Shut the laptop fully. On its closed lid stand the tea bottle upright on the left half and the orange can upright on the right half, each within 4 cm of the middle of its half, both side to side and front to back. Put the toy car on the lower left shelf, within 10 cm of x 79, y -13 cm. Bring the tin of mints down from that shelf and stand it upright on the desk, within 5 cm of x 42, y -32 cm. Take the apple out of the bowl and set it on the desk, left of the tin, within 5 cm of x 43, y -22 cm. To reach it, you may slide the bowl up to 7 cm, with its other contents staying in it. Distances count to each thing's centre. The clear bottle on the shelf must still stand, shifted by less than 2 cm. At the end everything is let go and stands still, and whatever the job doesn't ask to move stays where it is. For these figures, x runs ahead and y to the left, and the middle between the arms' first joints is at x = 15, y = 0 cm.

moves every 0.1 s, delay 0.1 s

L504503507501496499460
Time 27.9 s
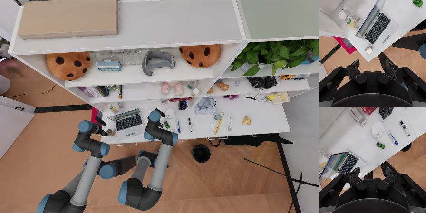C574 R492808301498600499582501443085 L383802285501600501582500442085

L508506514503492498460
L516513530506483496460
L524519544510475495490
L530525556513468494460
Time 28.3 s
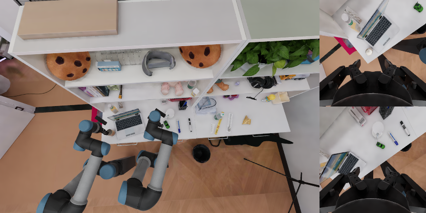C574 R492808301498600499582501443085 L385803289502600504585500448071

L534529565515463494460
L535530570517460495460
L536531573519459496460
L534531573520459497460
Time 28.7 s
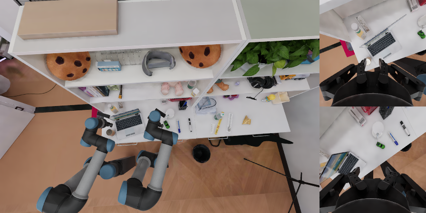C574 R492808301498600499582501443085 L393809304504598517597501475037

L533531573520459499468
L529528566519463500482
L525525560517466501492
L519520547514473501500
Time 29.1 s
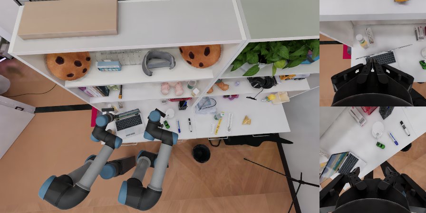C574 R492808301498600499582501443085 L401816321497594533600501508002

L515516536510479502500
L509512523507486501500
L506508513504492501500
L503505507502496501499
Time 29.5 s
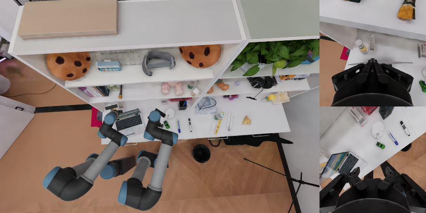C574 R492808301498600499582501443085 L404819331489591541596500526001

L502503503
L501502501
hold
hold
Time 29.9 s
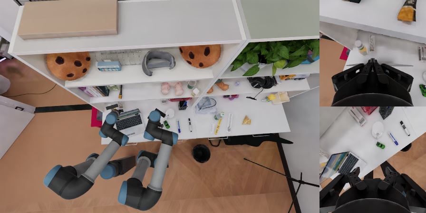C574 R492808301498600499582501443085 L405820332487590542595500530001

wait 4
L498510503
L497519506
L496532512
L494543515
L494546516
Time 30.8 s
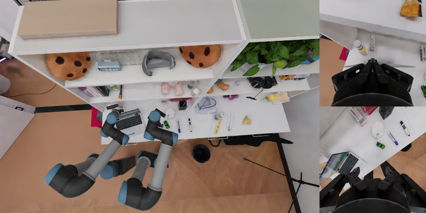C574 R492808301498600499582501443085 L405823333487590542595500530001

L493547516500499500499
L497536504
L500525493
L504513480499499499499
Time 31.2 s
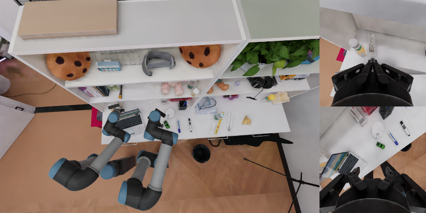C574 R492808301498600499582501443085 L404833337487590542595500530001

L508506471
L510501464497500498499
L512500459495500498499
L515503450491500497499
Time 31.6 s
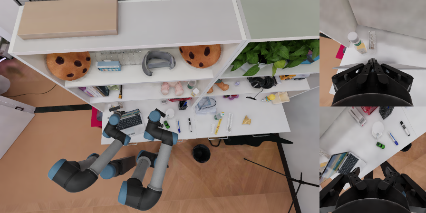C574 R492808301498600499582501443085 L406836332487590541595500530001

L518507442488500496499
L521519434484500495499
L522529428481500494499
L522541427480500494499
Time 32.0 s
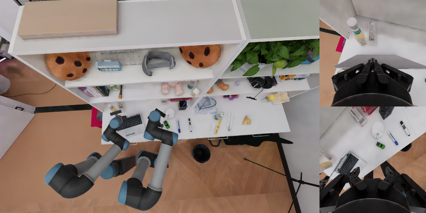C574 R492808301498600499582501443085 L409837321489593534595500530001

L522551428479500493499
L520561433479500493499
L518568439480500493499
L515572449482500494499
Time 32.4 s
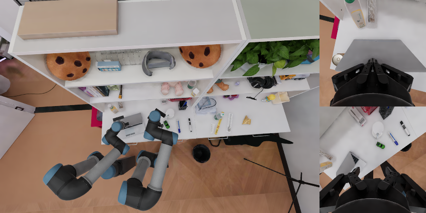C574 R492808301498600499582501443085 L415850302495599516595500530001

L512574458485500495499
L509570468489500497499
L506565475492500498499
L504554482495500499499
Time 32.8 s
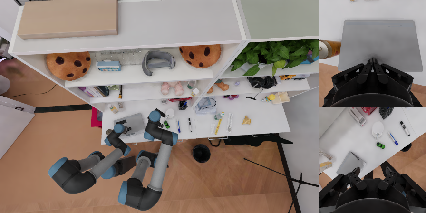C574 R492808301498600499582501443085 L419867292499600503595500530001

L503545486
L502530490
L501519494
L500511496
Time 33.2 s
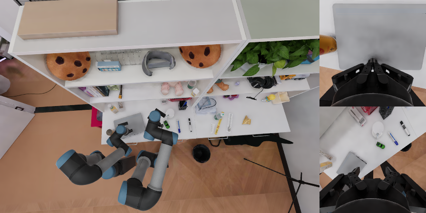C574 R492808301498600499582501443085 L420878288500600500595501530001

L500506497
L500503498
L500502498
hold
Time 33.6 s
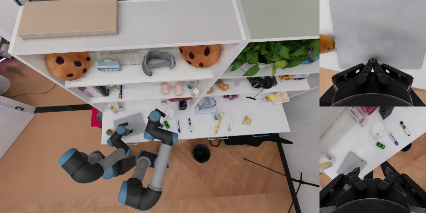C574 R492808301498600499582501443085 L420880288500600500595501530001

hold
L499501500
hold
L500501500
L500501500
L500502501
hold
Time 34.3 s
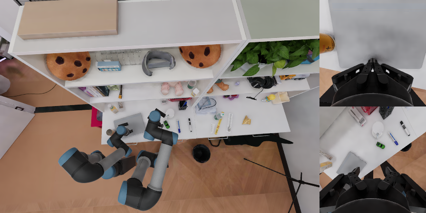C574 R492808301498600499582501443085 L420880287500600499595500530001

L500502501
L500502500
L500502500
hold
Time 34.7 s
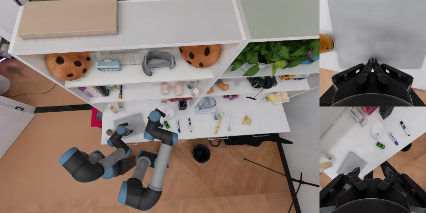C574 R492808301498600499582501443085 L420881287500600499595501530001

L499502500
hold
L500500500
hold
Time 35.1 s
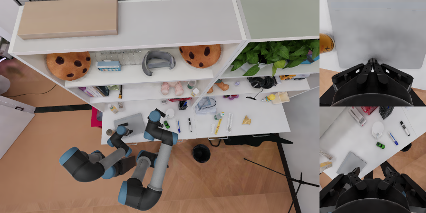C574 R492808301498600499582501443085 L420881287500600499595500530001

L500499500
L499498499
L499497499
L499497499
L500498500
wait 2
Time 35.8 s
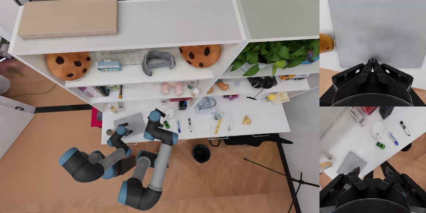C574 R492808301498600499582501443085 L420881287500600499595501530001

hold
L499487500
L498476501
L487460501501500500540
L476449501501501500540
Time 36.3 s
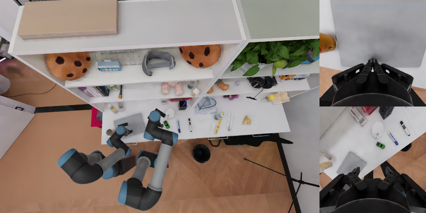C574 R492808301498600499582501443085 L419878287500600499595501530001

L454443501503501500540
L435441501504501501540
L418442500505501501540
L407444499506502502540
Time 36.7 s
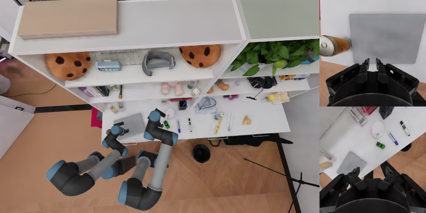C574 R492808301498600499582501443085 L410866287499600501596500530029

L408450499507502502540
L412455498507502502540
L428465498506501501540
L442473498505501501531
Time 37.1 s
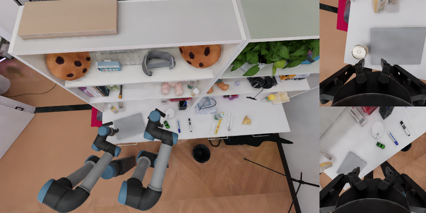C574 R492808301498600499582501443085 L388854287498600506596500528060

L462483499504501501518
L477489500502500501507
L488494501
L494497501
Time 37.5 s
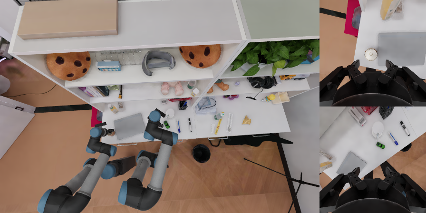C574 R492808301498600499582501443085 L378849287497600509596500527084

L497498501
L498499501
hold
hold
